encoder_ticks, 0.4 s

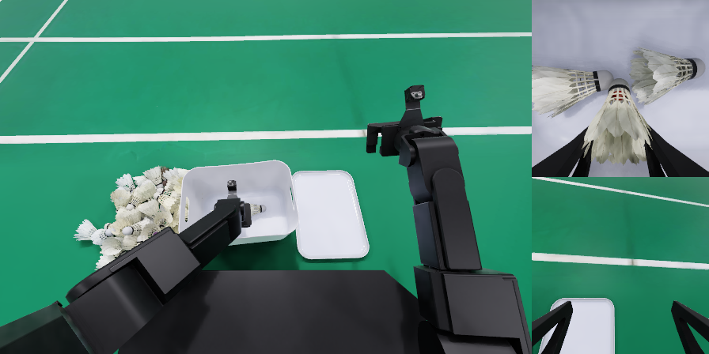R joints -7 11 -1 -100 -1 1 51, 601 -281 369, 83 -11 -54, -2 -98 17, 99. L joints 18 -8 -50 55 45 37 -44, 484 116 58, 18 1 -98, 9 -100 1, 46. Torso joints 307. Base. Camera 219 24 798, 50 0 -86, 0 -100 0
1966,2170,2034,910,2037,2065,2626,99,2255,1956,1474,2669,2563,2466,1551,46,307,0,0,2048

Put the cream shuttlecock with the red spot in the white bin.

1966,2170,2034,910,2037,2065,2626,99,2259,1963,1480,2658,2567,2464,1551,45,307,0,0,2048
